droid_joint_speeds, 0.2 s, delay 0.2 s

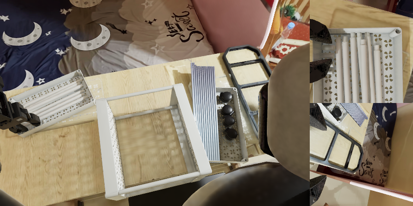R joints 4 -7 -47 -129 33 48 94, 367 -444 192, 73 32 -60, 37 -93 -4, 92. L joints -75 52 -94 -35 97 63 -2, 451 562 15, 10 3 -99, 26 -96 -1, 33. Camera 82 159 767, 44 -10 -89, -21 -98 0

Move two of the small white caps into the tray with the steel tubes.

[0.00, 0.00, 0.00, 0.00, 0.00, 0.00, 0.00, 0.00, -0.01, -0.03, -0.01, 0.05, -0.04, 0.03, -0.04, 0.75]
